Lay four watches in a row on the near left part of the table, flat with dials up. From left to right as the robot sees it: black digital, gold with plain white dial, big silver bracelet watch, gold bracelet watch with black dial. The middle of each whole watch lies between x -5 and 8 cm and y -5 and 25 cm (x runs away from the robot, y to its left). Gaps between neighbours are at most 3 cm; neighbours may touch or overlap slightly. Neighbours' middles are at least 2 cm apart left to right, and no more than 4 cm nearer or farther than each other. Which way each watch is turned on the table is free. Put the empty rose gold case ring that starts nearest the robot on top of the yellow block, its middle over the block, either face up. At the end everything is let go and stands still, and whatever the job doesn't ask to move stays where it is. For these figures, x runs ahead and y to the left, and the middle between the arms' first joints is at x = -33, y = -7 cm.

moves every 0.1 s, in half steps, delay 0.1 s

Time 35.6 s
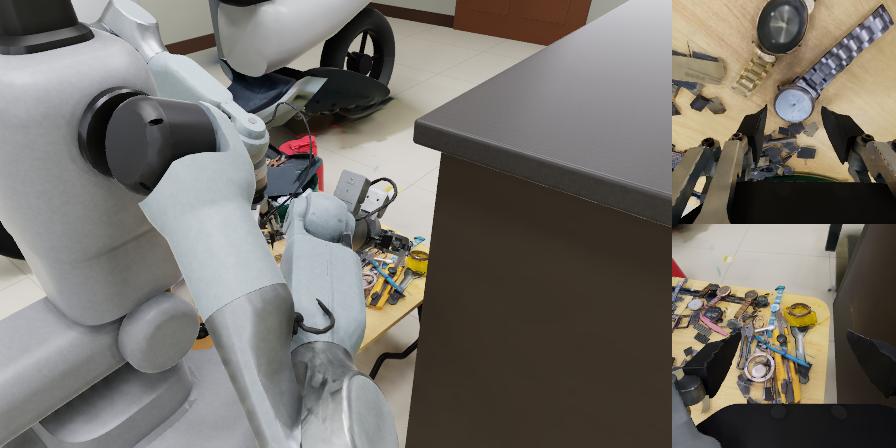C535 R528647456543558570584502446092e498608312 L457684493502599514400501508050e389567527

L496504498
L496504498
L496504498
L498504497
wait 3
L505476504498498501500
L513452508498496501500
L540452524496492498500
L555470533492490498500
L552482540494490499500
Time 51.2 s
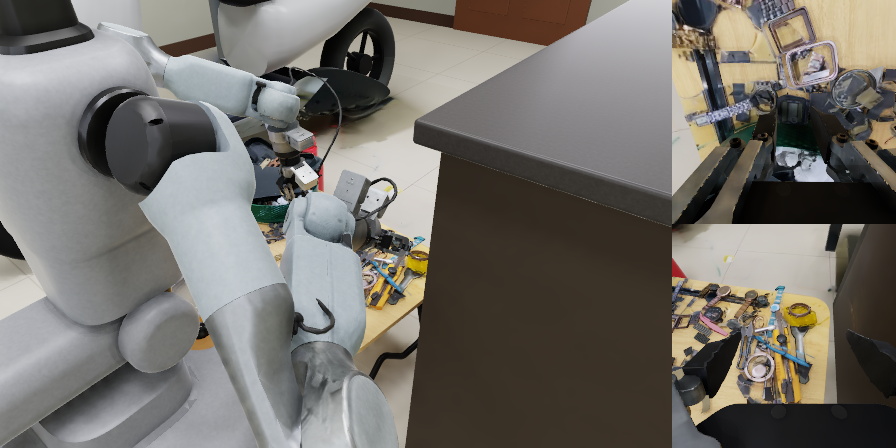C535 R528647456543558570584502446092e498608312 L480681526514599502422512439030e383579526

L500470500
L500490500
L496500501
L497500499
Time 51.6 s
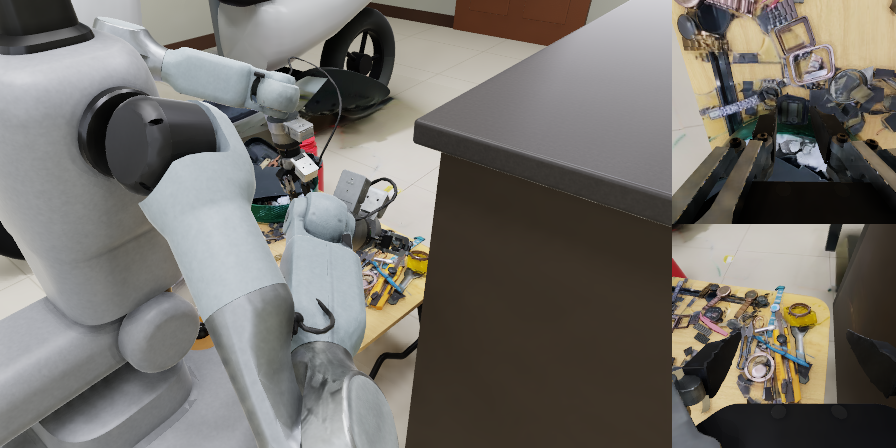C535 R528647456543558570584502446092e498608312 L481676526515599502422513439030e382576526

L497500499
L496500501
L496500501
L497500499
L497500499
L497500499
L497500499
L497500499
L497500499
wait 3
L473500489500506500490
L449500476500512500490
L437502469501516502490
L438502467502518499490
L442500469502516499490
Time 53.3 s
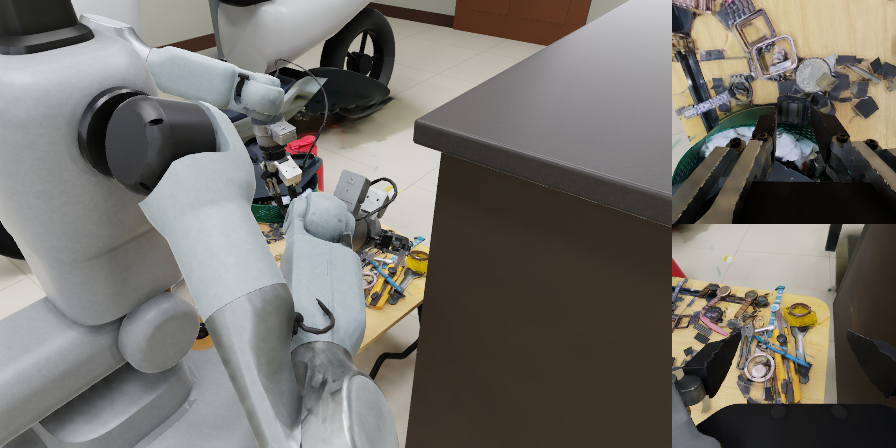C535 R528647456543558570584502446092e498608312 L470676521514599501417512446030e374575527

L442500466500516500490
L441500464500518500490
L442500469500516500490
L444498465500516500490
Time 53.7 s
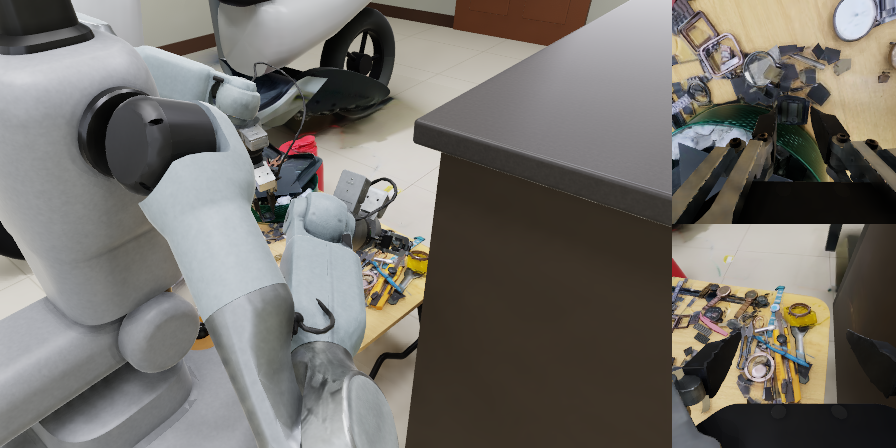C535 R528647456543558570584502446092e498608312 L457676515514599499411512455030e362572526

L441498464502518499490e440500484
L443500468499516498490e441504483
L442502462497516499490
L440498467500516500490
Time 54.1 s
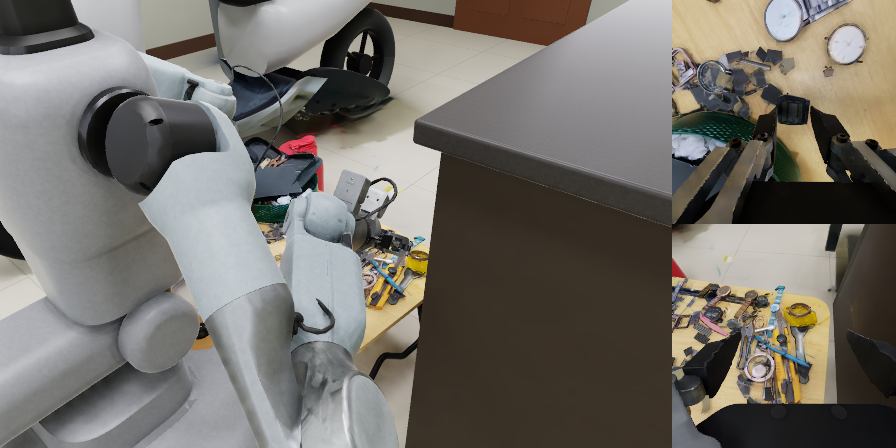C535 R528647456543558570584502446092e498608312 L445676509514599498407513465030e350572523

L441502464500516500490
L455510472500512500490
L466518477500510500490
L474520481499508498490
